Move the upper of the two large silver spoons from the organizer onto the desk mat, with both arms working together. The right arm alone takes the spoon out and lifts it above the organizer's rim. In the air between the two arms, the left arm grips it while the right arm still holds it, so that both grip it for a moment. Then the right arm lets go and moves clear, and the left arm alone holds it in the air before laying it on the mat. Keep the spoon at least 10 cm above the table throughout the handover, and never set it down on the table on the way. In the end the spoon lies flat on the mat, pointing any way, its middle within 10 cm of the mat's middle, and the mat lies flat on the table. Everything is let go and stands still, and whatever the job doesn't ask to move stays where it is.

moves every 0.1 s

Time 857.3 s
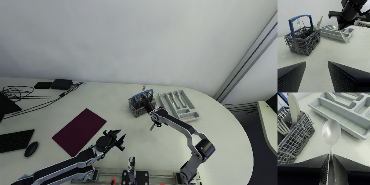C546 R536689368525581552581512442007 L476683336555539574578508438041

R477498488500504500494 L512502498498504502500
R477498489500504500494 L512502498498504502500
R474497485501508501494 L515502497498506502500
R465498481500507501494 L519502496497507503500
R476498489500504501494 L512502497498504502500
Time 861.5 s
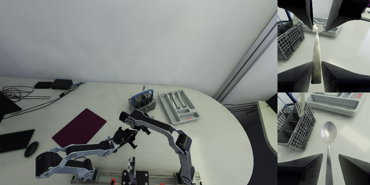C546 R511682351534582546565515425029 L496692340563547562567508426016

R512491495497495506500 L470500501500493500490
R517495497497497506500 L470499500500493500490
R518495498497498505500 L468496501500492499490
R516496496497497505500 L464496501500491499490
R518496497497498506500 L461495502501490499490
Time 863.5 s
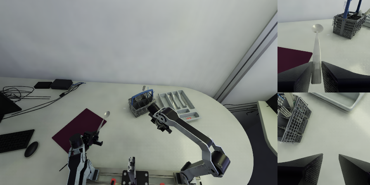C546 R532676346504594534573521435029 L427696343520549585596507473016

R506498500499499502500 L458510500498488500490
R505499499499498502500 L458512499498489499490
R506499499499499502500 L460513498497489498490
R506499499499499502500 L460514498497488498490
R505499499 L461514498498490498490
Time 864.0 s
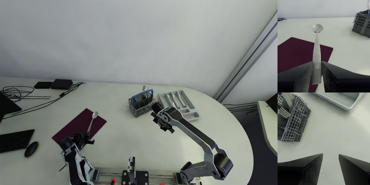C546 R535675346500595533574522436029 L407700344504550587599508491016

R504499499499499502500 L462515498498491498490
R504499499 L462515498497490497490
R505499500499500502500 L463515499498490498490
R504499499 L463514499499491498490
R504499499500499501500 L466520499498492498490
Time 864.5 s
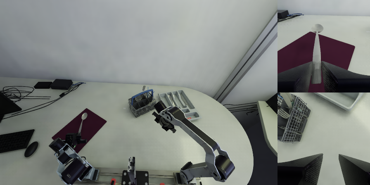C546 R537675345497595532574523437029 L388706344490551586599507507016

R503500498499499501500 L469525499498493498490
R503500499 L474527498498494498490
R503500499 L484521498498496497490
L492520498498498498490
L495520499
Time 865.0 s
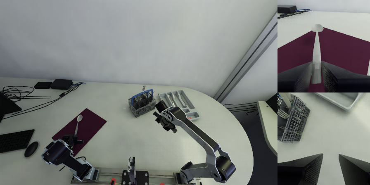C546 R538675345497595531574523437029 L379714345485551585599507513016

L497521499499499498490
L499519498
L499515498
L499512499
L499511499499499500490
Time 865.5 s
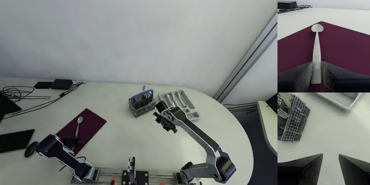C546 R538675345496595531574523437029 L378721344485552584599506514016

L499510499
L500510499
L500509499
L500506500
L500503500
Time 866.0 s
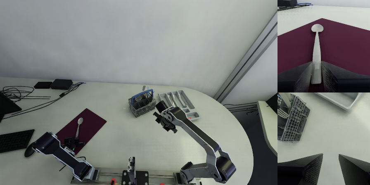C546 R538675345496595531574523437029 L378724344484553584599506515016

hold
hold
hold
L500500500500500500526
L500499500500500500526
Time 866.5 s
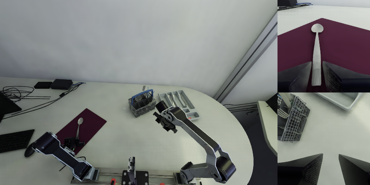C546 R538675345496595531574523437029 L378724344484553584599506515029

L500499500500500500519
hold
L500490500
L500481500
L498462501
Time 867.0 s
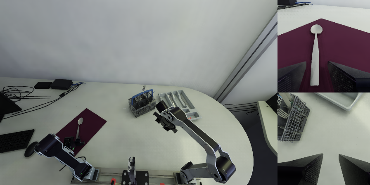C546 R538675345496595531574523437029 L379721344486555583599503515039

L496448502502500503500
L494438503503499505500
L493435503503500506500
L494456503503500505500
L495477502503500505500
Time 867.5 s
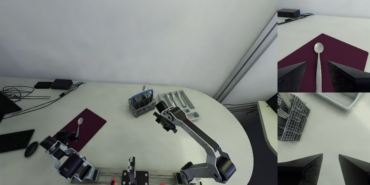C546 R538675345496595531574523437029 L377700345484553583599506515039

L500494500
L502499499
hold
hold
hold
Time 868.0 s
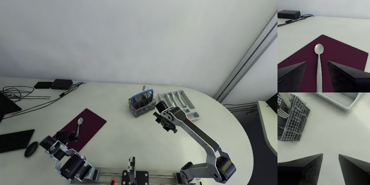C546 R538675345496595531574523437029 L377699344484552584599506515039

hold
hold
hold
hold
hold
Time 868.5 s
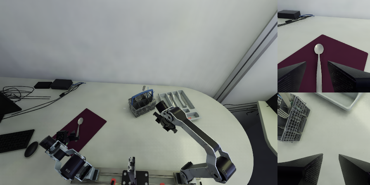C546 R538675345496595531574523437029 L378699344484552584599506515039

hold
hold
hold
hold
hold
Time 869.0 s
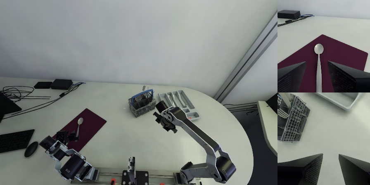C546 R538675345496595531574523437029 L378699344484552584599506515039

hold
hold
hold
hold
hold
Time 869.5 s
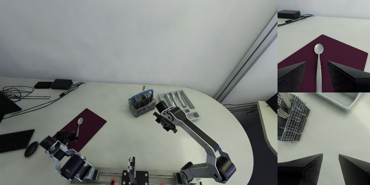C546 R538675345496595531574523437029 L378699344484552584599506515039

done
